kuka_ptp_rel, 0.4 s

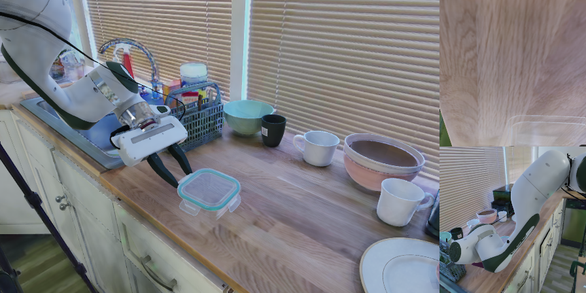R joints 4 17 19 -119 -54 103 1, 528 22 59, 3 -77 -64, 99 9 -6, 50. Camera 134 -432 465, 68 56 -47, 64 -77 1

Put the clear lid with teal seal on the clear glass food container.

PTP_REL {A1 -0.07, A2 0.06, A3 0.02, A4 -0.06, A5 -0.07, A6 0.06, A7 0.06}
GRIP(48.0)
